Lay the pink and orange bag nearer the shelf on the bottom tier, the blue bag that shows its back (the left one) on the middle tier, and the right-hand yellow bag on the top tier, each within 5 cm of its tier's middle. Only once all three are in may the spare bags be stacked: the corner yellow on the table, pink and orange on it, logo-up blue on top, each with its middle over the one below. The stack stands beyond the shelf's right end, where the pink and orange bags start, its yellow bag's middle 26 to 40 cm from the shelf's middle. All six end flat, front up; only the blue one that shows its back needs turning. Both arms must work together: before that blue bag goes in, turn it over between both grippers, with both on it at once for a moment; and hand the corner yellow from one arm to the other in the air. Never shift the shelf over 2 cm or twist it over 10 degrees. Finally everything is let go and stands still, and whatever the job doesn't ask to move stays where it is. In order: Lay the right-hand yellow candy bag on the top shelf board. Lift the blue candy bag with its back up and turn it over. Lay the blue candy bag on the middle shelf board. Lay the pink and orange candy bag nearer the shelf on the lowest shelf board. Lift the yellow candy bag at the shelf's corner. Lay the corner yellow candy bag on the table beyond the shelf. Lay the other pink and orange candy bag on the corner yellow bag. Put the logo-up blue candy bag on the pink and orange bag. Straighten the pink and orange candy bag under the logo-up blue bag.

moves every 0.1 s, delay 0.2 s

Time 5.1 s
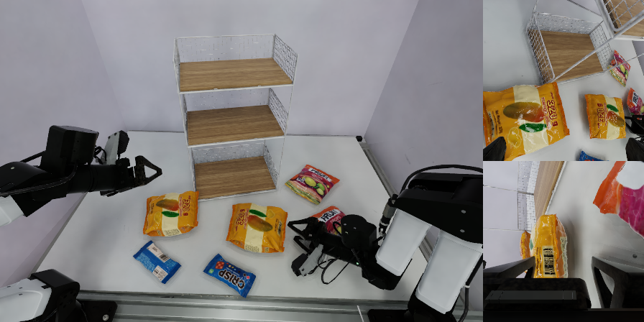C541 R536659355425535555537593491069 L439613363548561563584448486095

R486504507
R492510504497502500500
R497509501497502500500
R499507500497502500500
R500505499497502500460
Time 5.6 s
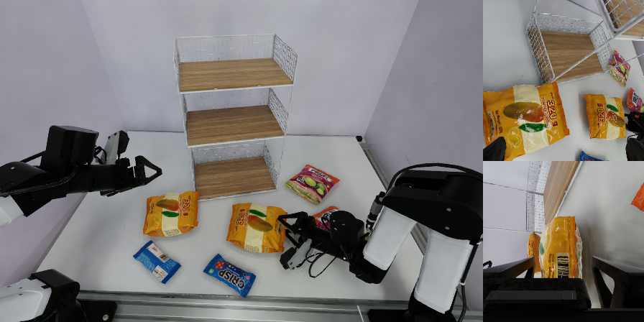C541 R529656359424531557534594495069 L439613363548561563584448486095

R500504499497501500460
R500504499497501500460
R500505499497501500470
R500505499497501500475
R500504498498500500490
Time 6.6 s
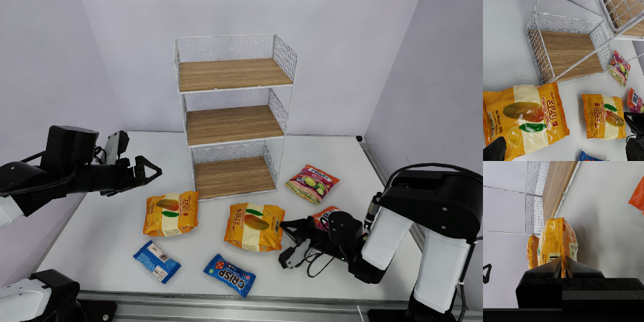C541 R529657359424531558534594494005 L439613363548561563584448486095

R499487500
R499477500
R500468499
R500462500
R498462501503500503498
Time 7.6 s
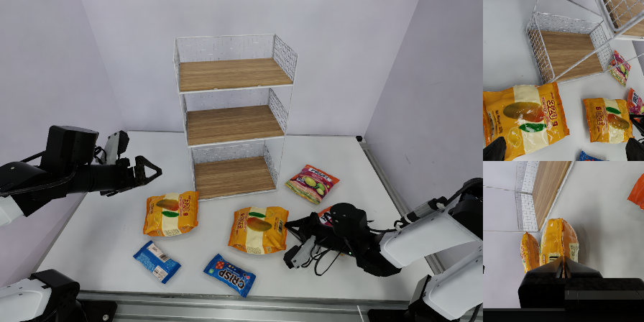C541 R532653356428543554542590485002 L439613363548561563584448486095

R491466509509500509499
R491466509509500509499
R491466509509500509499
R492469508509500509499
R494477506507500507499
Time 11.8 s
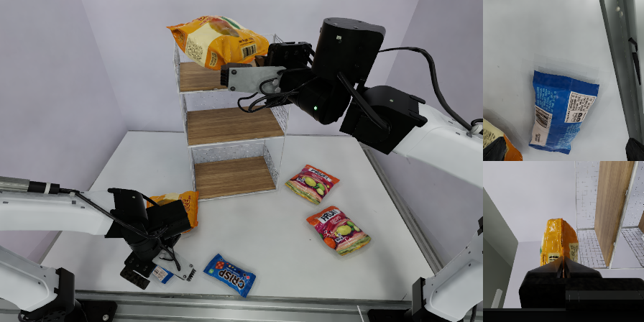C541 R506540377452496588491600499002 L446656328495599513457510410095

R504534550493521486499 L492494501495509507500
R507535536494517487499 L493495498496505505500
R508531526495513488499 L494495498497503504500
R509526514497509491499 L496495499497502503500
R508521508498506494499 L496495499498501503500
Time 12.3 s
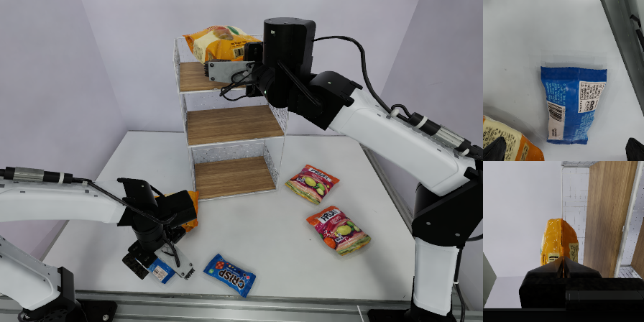C541 R503548397475505597500600495002 L446655331491599511445504416095

R508518505499505495499 L497496500498501502500
R507517503499504496499 L497498499
R509509501500504497499 L497500499
R512500500501504499499
R512498499501503499499
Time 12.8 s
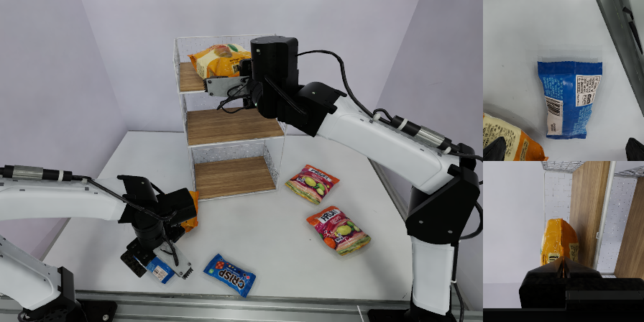C541 R503557399479509597506599492001 L445653331489599510444502417095

R512498499501503498499
R513498499500503498499
R513498498500503498499
R512498498500503498499
R511498499500502498499
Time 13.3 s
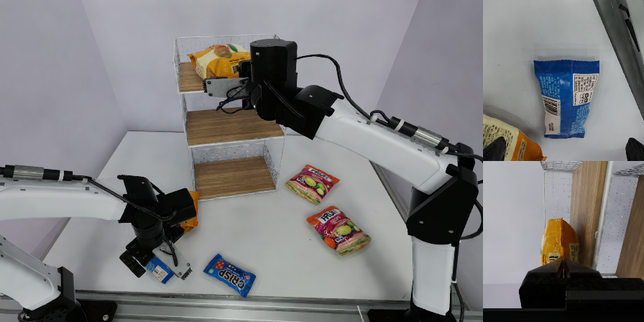C541 R503557400479508597505600493001 L444653331488599509444501417095

R507498500
R503499501
hold
R498502499
R497502499
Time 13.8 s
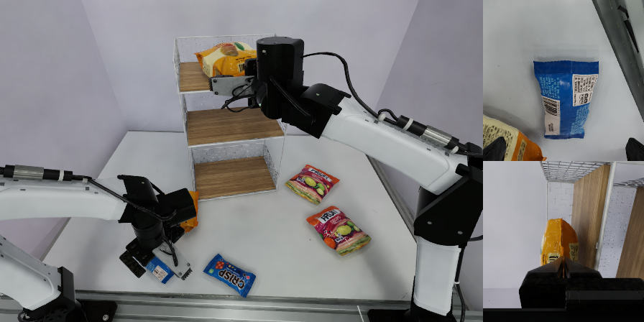C541 R506556400482508598506600493001 L444653331488599509444501417095

R498501499
R497501499
R498501499
R498501499
R498500499
R498500499
hold
L500504500
L500509500
L500519500
L498529499
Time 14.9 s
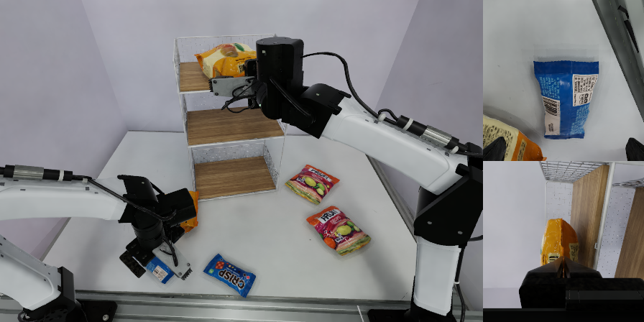C541 R506557400482508598507600493001 L445653331488599509444501417095

L495535498
L494536498
L497530500
L498525500
L498519499
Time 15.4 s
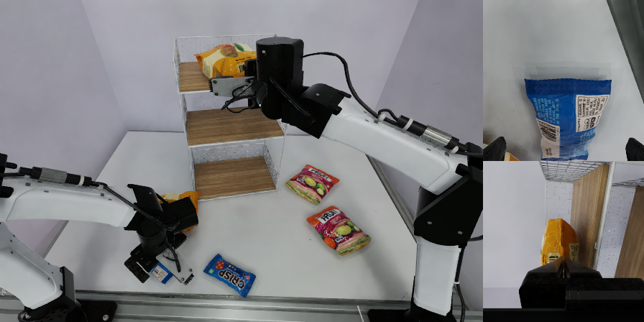C541 R506557400482508598507600493001 L444662331488599509444500417095

L496514498
L495510498
L494508497
L493507496
L492507495499501503500
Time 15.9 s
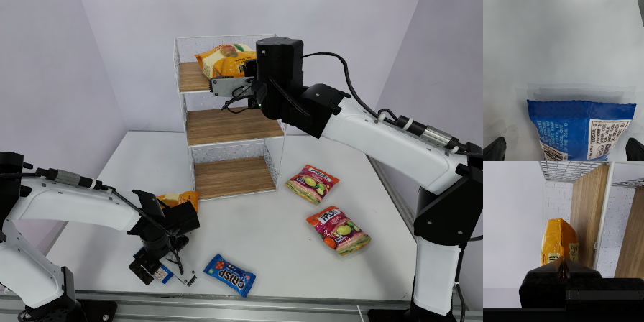C541 R506557400482509598507599493001 L446666332490599510444503417095

L492507494498501503500
L492506495499501503500
L495504497
L498501499
L498501499
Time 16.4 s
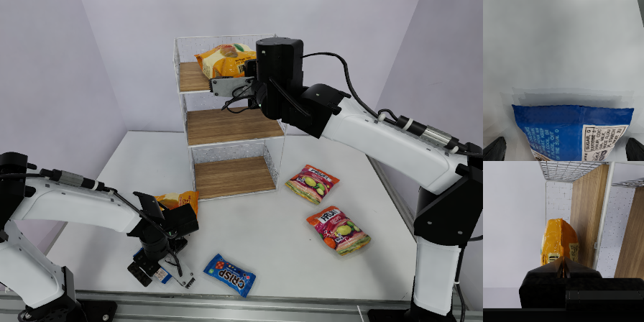C541 R506557400482509598507599493001 L444668331488599509444501417095

L498501499
L498501499
L498501499
L498501499
L498501499
L498501499
L499501499
L498501499
R500499500500500500540 L498503499
R500500500500500500540 L498504499
R500502500499500499540 L499504499
R496514503497500495511 L499504499
R492525505495500492507 L498504499500501500460
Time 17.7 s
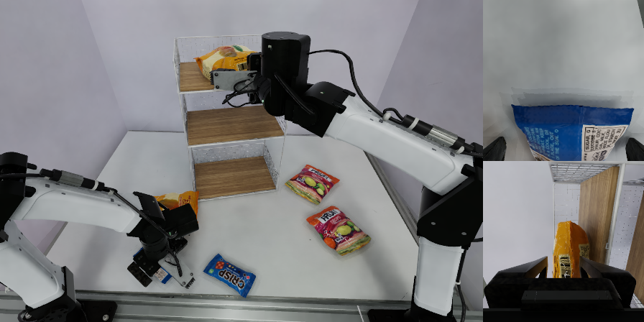C541 R508551399481504598500600496041 L444668331488599509444501417095

R491526506495500492500 L498504499500501500460
R491526506495500492500 L499502499500501501466
R492524506495501492500 L499501499500501501489
R493520505496500494500 L499501499500501500490
R497511502498500496500 L499501499500501500491
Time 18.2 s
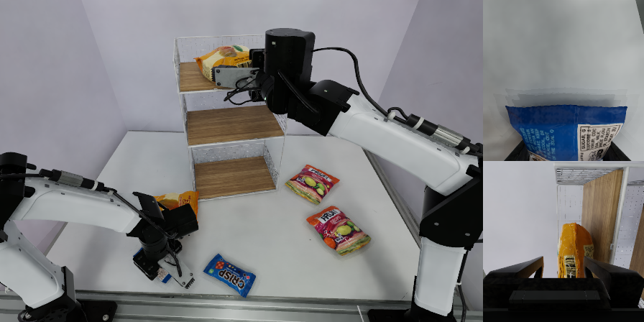C541 R508552399481505598501600496049 L444668331488599509444501417057

L499501499500501501491
R502494498
R502493498 L500496496
R502493498 L501490494
R503493495 L501476487
R503492491 L502462481
R505492481500500502500 L503457481
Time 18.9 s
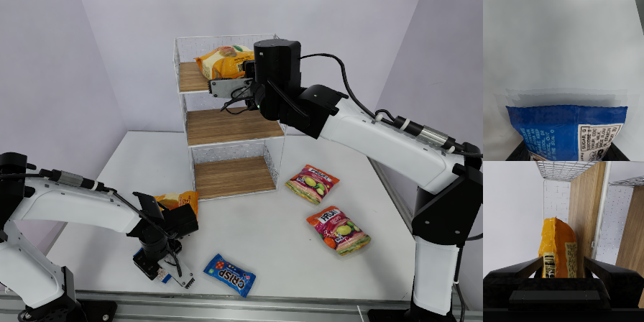C541 R506558400482509598507599492049 L444668331488599509444501417056

R506492471500499504500 L504458486501498498490
R508497459496495509500 L502471492501497499490
R509501453493493515500 L499481494500497500490
R510512451486489524500 L501486496
R507524451480486531500 L504487499501498498490
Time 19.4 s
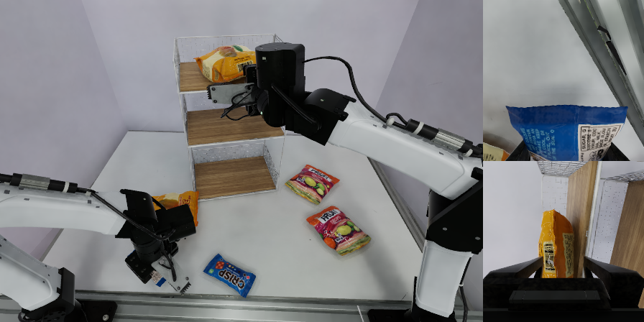C541 R506558392478511597506599490049 L444659326488599509442500419056

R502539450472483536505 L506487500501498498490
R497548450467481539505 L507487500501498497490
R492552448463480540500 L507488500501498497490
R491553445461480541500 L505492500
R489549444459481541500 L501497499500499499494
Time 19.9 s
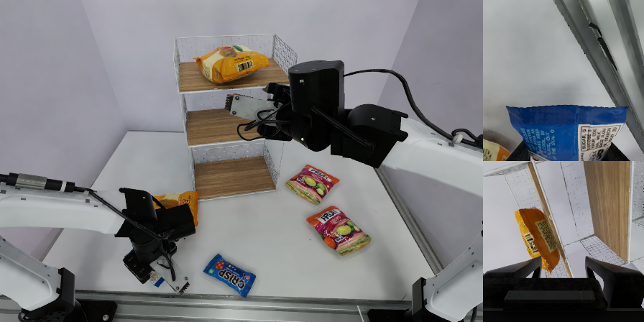C541 R510567374458522588475590465054 L444657325487599509443500418055

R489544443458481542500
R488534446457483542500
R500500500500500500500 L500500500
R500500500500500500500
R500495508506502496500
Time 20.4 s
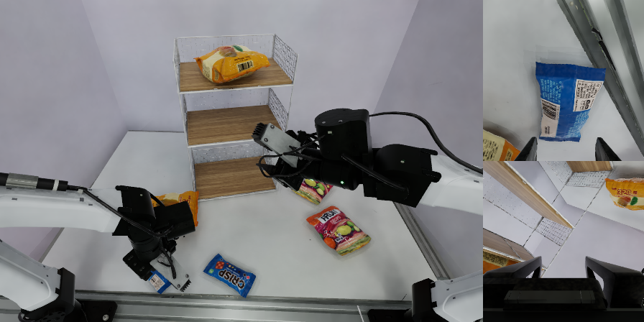C541 R510587355432535564456550425054 L444655325488599509444501417047

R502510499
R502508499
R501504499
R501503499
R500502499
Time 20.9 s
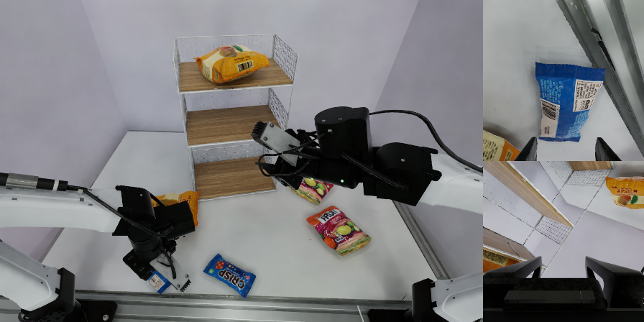C541 R510586356433535565457553427054 L444655325488599509444501417047

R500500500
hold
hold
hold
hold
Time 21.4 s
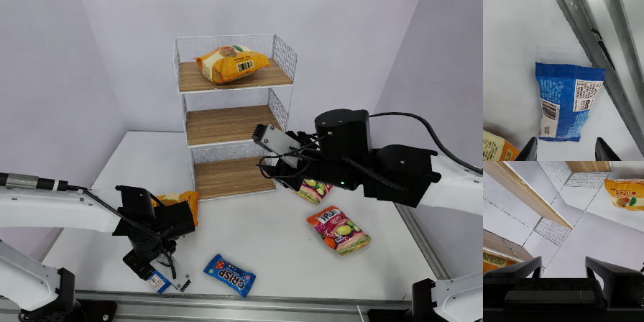C541 R510587356433535565457553427054 L444655325488599509444501417047

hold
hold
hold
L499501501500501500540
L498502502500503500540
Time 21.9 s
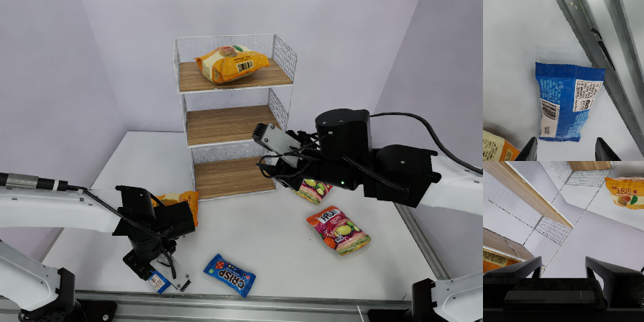C541 R510587356432534565457553427054 L444655325488599509444501417047

L495506504500506500534
L493509505501509500510
L492517505501508500506
L491524504501506501500
L493530504501504501500
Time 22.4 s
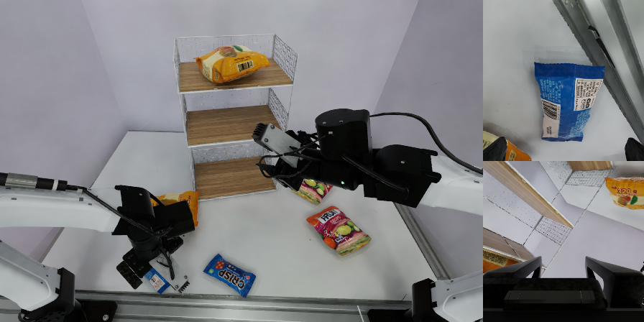C541 R510587356432534565457553427054 L444655325489599509440501420094

L495533504
L495533504
L495531504
L495523504
L496518504
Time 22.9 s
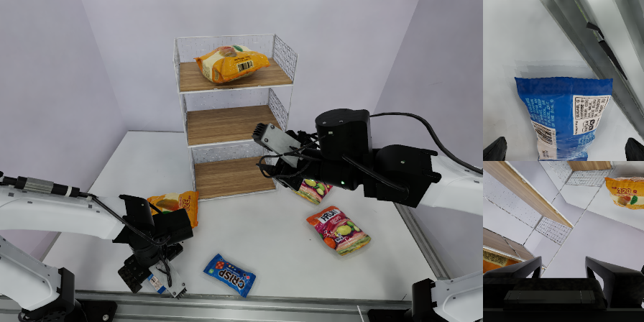C541 R510587356432534565457553427054 L443663326490599509437501422094

L494514503
L493512502
L491511501500500503500
L490511501500500504500
L490511500500500504500
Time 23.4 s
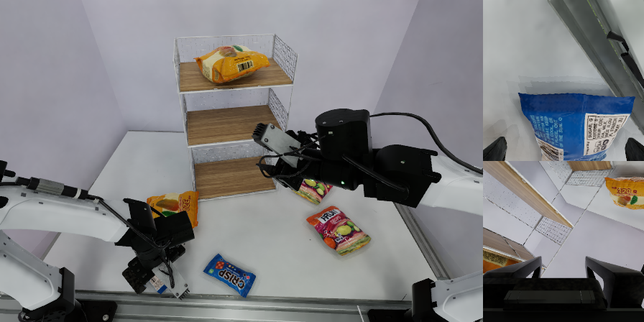C541 R510587356432534565457553427054 L444666327492599511437503423094

L489510500500500504500
L491508500500500503500
L494504501
L495504501
L496504501
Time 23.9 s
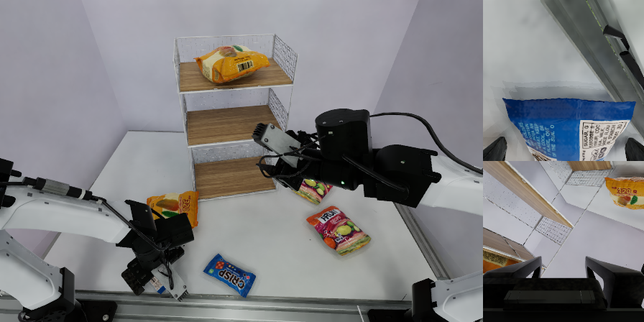C541 R510587356432534565457553427054 L443668326490599509437501423094

L496504501
L496504501
L496504501
L496504501
L496504501
L496504501
L496504501
L496504501
R501501497498500502500 L496502501
R501503494496500504500 L496501501
R504506486491500511500 L496501501501500502460
R505507479487500518500 L496501501501500502460
R506508469481499526500 L496501501501500501465
R505505463476498533500 L497501500500500501488
R503502465476498534500 L497501500500500501489
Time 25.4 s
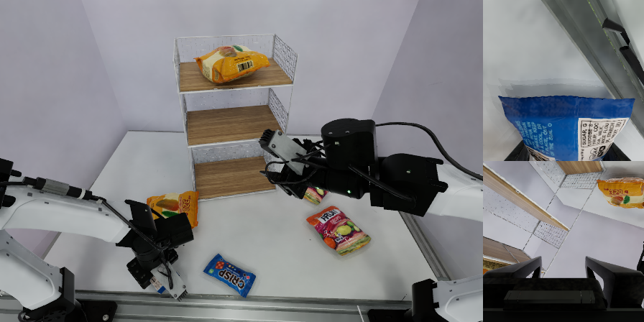C541 R513591352431535563453544424054 L443668326490599510437501423057

R501500469476498532500 L497501500500500501490
R497497479481498526500 L498501500500500501490
R495496485485498520500 L498501500
R494495492490499513500 L498501500
R493495494494499509500 L498501500
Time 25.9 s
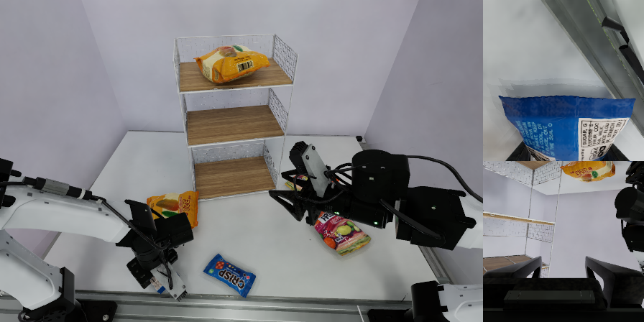C541 R516594340421526555445508417054 L443668326490599510436501423056

R494495496497499506500 L498501500
R495497497498499504500 L498501500
R496498498499499503500 L498501500
R496499498 L498501500
R497499498 L498501500
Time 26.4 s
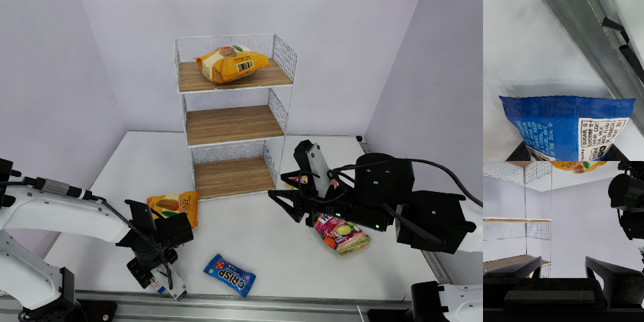C541 R515593339419523554444499417054 L443668326490599510436501423056

R497500499 L498501500
R498501499 L498501500
L498501500
R499502500 L498501500
R499503501 L498501500
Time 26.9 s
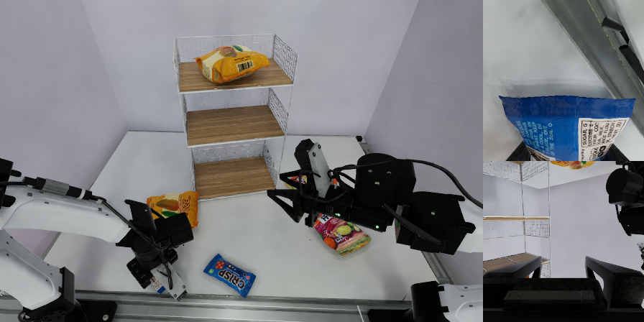C541 R514592339418521553445497416054 L443668326490599510436501423056

R500503501 L498501500
R500502501 L498501500
L498501500
L498501500
L498501500
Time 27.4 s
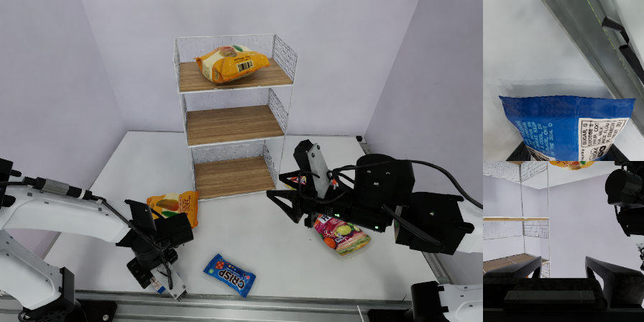C541 R514593338418521553445497416054 L443668326490599510436501423056

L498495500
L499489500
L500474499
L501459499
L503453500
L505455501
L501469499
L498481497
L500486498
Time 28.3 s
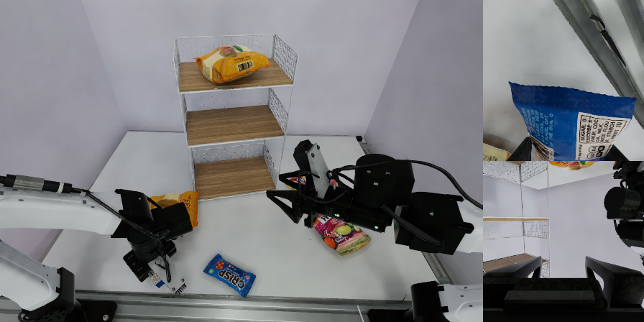C541 R514593338418521553445497416054 L443658327490599510436501423051

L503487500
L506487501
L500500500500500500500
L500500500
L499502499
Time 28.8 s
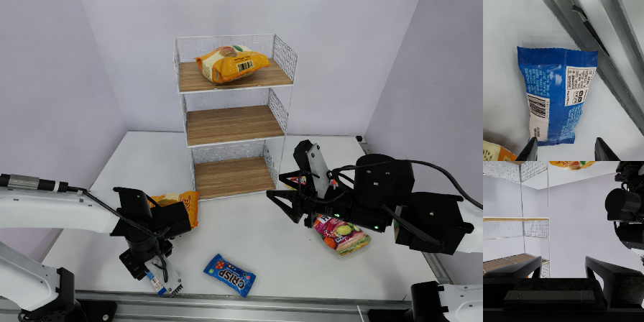C541 R514593338418521553445497416054 L441657326487599509436498423046

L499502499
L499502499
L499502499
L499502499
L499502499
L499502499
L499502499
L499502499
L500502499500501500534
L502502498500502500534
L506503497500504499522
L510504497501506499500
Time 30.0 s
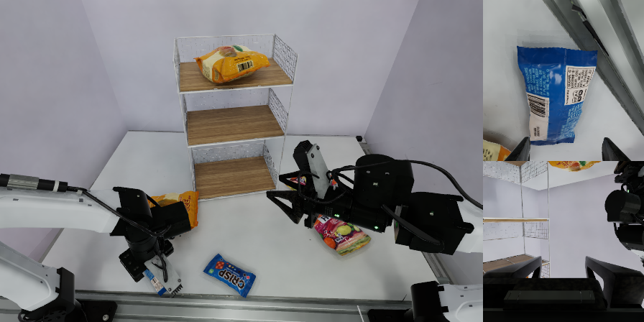C541 R514593338418522553445497416054 L441657326487599508436498423068

L512507496501507499500
L512509496501508499500
L508514497500506500500
L505518499500505500500
L503520500500503500500
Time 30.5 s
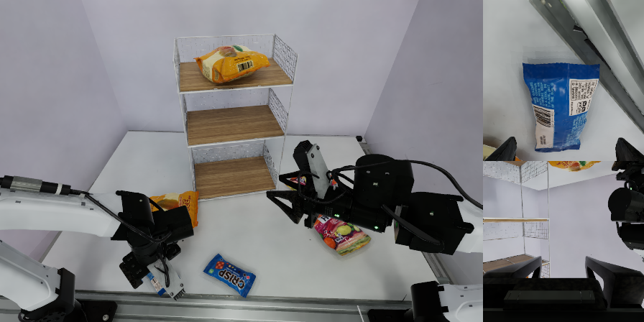C541 R514593338418522553445497416054 L444658325489599510432500426079

L503521501
L504519501
L504517502
L504514502
L504511502
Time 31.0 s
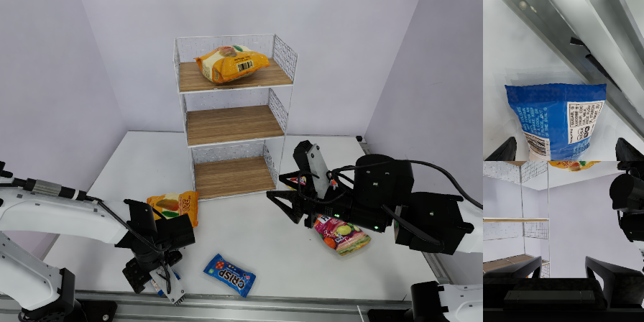C541 R514593338418522553445497416054 L444665324489599510431499427079

L503508501
L503507501
L502505500
L501504500
L501504500
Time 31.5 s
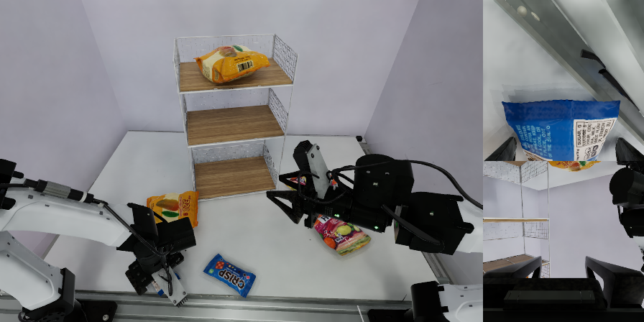C541 R514593338418522553445497416054 L445668325490599511431501428079

L500504500
L500504500
L500504500
L501504500
L501504500
L501504500
L500504500
L501504500
L501504500
L501504500
L501503500
L501502500
L501503500499501501470
L501503500499501501470
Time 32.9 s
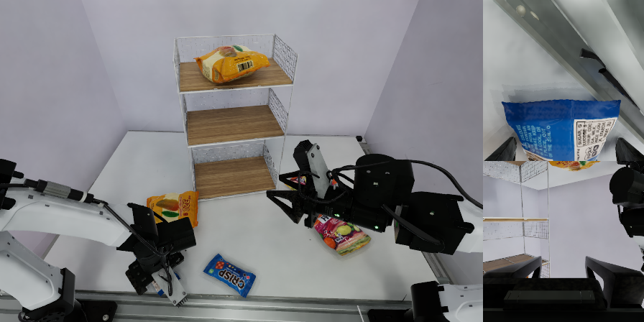C541 R514593338418521553445497416054 L445668325490599511431501428079

L501503500499501501480
L501502499499501500492
L501502499499500500493
L501502499499500500493
L501501499
L500500499
L500499499
L501497499
L501498499
L501498499
L501498499
L501498499
L501498499
L501498499
L501498499
L502498499
L502498499
L502498500
L501498500
L501498500
L502498499
L502498500
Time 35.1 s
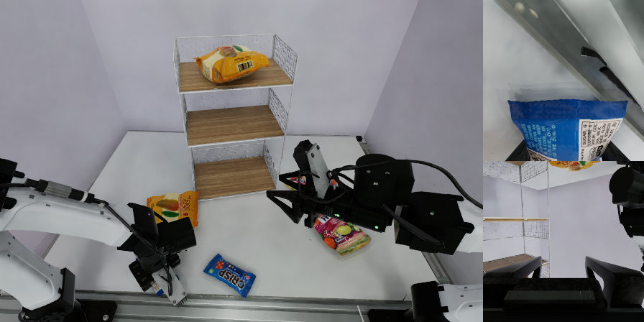C541 R514593338418521553445497416054 L445668325490599511430501429056

L501498500
hold
hold
hold
hold
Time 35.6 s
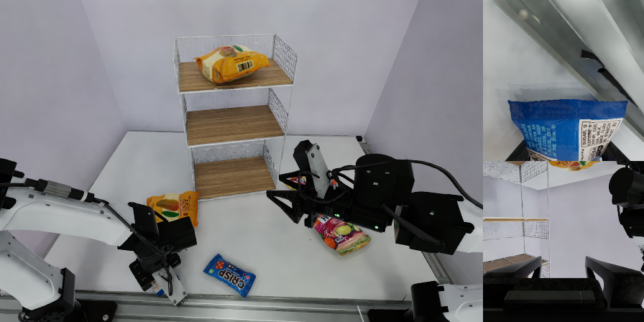C541 R514593338418521553445497416054 L445667325490599510430500429056

hold
hold
L500499501
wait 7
L501497500
L501495500
L501495501
L501496501
hold
hold
hold
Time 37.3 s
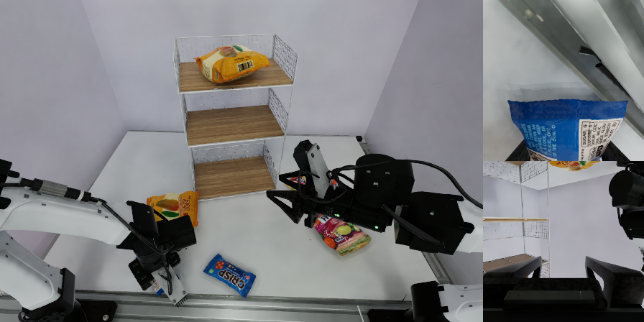C541 R514593338418521553445497416054 L445666325490599510430501429056

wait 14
L500498500
L500496500
L501489500
L502484500500498499490
L507479500499492495490
L510477499498486491490
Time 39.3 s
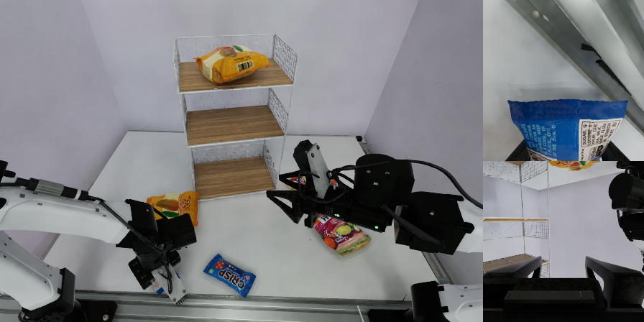C541 R514593338418521553445497416054 L446664325491599511430501429056

L517478498495476485490
L524479497492468479504
L531479499488460474500
L538478501485456469490
L544474504483455466490
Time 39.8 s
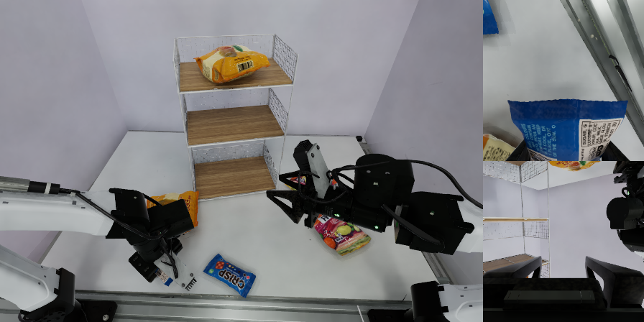C541 R514593338418521553445497416054 L450655326504599510447510416056

L549469507482455463490
L551465511480456462504
L551462515479457461500
L551461522479458461490
L550459527479458461490
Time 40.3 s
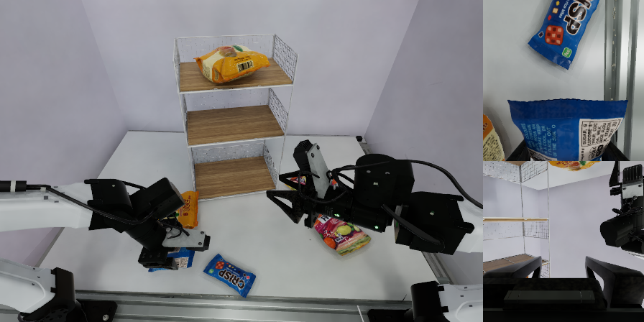C541 R514593338418521553445497416054 L461646327535594505502504400056

L549459533478458460504
L547458537478458459500
L543455540477460457490
L538454540476462456490
L532451538474466455504
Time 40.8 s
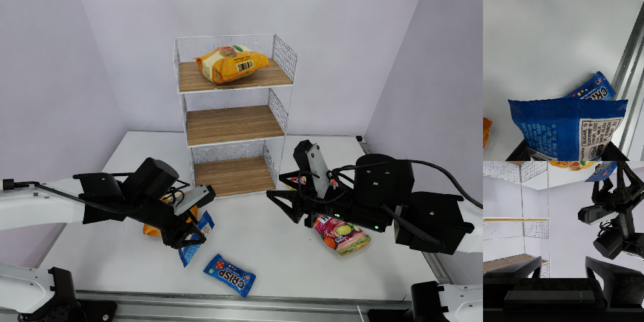C541 R514593338418521553445497416054 L475634337565575514549473417056

L528448537474469454500
L526450534474471454490
L524452532475473454490
L523458529474473454504
L521463528474473454500
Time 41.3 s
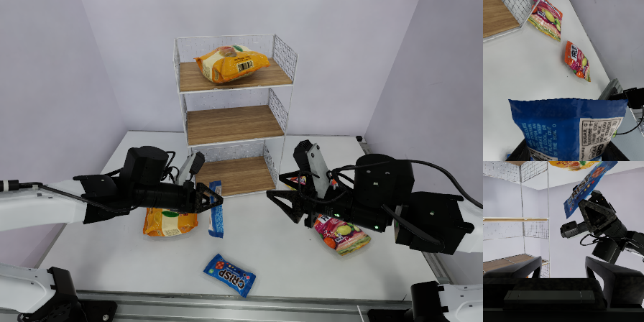C541 R514593338418521553445497416054 L485618350584546529555429456056

L518465523474473453490
L516464518475475451490
L510465514478478453504
L504466513480481456500
L499472511486485464490
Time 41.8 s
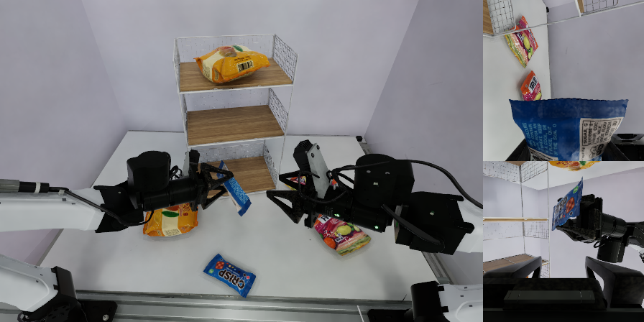C541 R514593338418521553445497416054 L493609357586519546522403499056

L496477508490489471490
L496485505495493480490
L496492502498496487504
L497497500501498492500
L498500499502499495490
